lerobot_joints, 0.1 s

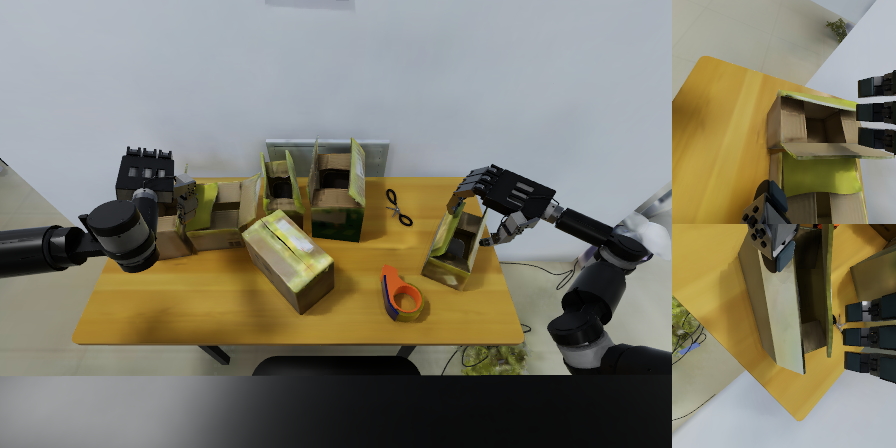R joints 116 -78 -15 -62 57 99 -113, 531 -374 165, 0 -3 -100, -98 -20 1, 96, tips -111 -47 141, -146 -157 136, -121 -178 137, -95 -196 129. L joints -131 -35 -15 115 28 -98 108, 550 417 228, -20 22 -96, 57 82 7, 114, tips -109 43 144, -160 173 129, -134 194 129, -107 213 121. Torso joints 27. Base. Head 0 54. Camera 42 2 860, 58 0 -81, 0 -100 0
{"right_j1.pos": 115.8, "right_j2.pos": -78.1, "right_j3.pos": -15.3, "right_j4.pos": -62.4, "right_j5.pos": 56.9, "right_j6.pos": 98.7, "right_j7.pos": -112.8, "right_grip.pos": 85, "right_thumb_x.pos": -111.0, "right_thumb_y.pos": -47.4, "right_thumb_z.pos": 141.4, "right_index_x.pos": -146.4, "right_index_y.pos": -156.8, "right_index_z.pos": 136.3, "right_middle_x.pos": -121.2, "right_middle_y.pos": -177.7, "right_middle_z.pos": 136.6, "right_ring_x.pos": -94.9, "right_ring_y.pos": -195.5, "right_ring_z.pos": 129.0, "left_j1.pos": -131.0, "left_j2.pos": -35.3, "left_j3.pos": -15.1, "left_j4.pos": 115.1, "left_j5.pos": 28.3, "left_j6.pos": -97.7, "left_j7.pos": 107.5, "left_grip.pos": 100, "left_thumb_x.pos": -109.4, "left_thumb_y.pos": 43.0, "left_thumb_z.pos": 143.6, "left_index_x.pos": -159.7, "left_index_y.pos": 172.8, "left_index_z.pos": 129.1, "left_middle_x.pos": -134.2, "left_middle_y.pos": 194.4, "left_middle_z.pos": 128.8, "left_ring_x.pos": -107.5, "left_ring_y.pos": 213.0, "left_ring_z.pos": 121.2, "t1.pos": 27.0, "forward.pos": 0.0, "left.pos": 0.0, "turn_left.pos": 0.0, "pan.pos": 0.0, "tilt.pos": 54.3}

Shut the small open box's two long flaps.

{"right_j1.pos": 115.7, "right_j2.pos": -77.8, "right_j3.pos": -14.7, "right_j4.pos": -59.7, "right_j5.pos": 57.0, "right_j6.pos": 98.1, "right_j7.pos": -115.1, "right_grip.pos": 67, "right_thumb_x.pos": -111.0, "right_thumb_y.pos": -52.2, "right_thumb_z.pos": 139.1, "right_index_x.pos": -132.2, "right_index_y.pos": -140.4, "right_index_z.pos": 138.0, "right_middle_x.pos": -107.5, "right_middle_y.pos": -160.7, "right_middle_z.pos": 138.8, "right_ring_x.pos": -82.3, "right_ring_y.pos": -178.9, "right_ring_z.pos": 131.2, "left_j1.pos": -131.0, "left_j2.pos": -35.3, "left_j3.pos": -15.1, "left_j4.pos": 115.1, "left_j5.pos": 28.3, "left_j6.pos": -97.7, "left_j7.pos": 107.5, "left_grip.pos": 100, "left_thumb_x.pos": -109.3, "left_thumb_y.pos": 43.6, "left_thumb_z.pos": 143.4, "left_index_x.pos": -159.1, "left_index_y.pos": 172.2, "left_index_z.pos": 129.4, "left_middle_x.pos": -133.8, "left_middle_y.pos": 194.0, "left_middle_z.pos": 129.1, "left_ring_x.pos": -107.0, "left_ring_y.pos": 212.4, "left_ring_z.pos": 121.6, "t1.pos": 27.0, "forward.pos": 0.0, "left.pos": 0.0, "turn_left.pos": 0.0, "pan.pos": 0.0, "tilt.pos": 54.2}
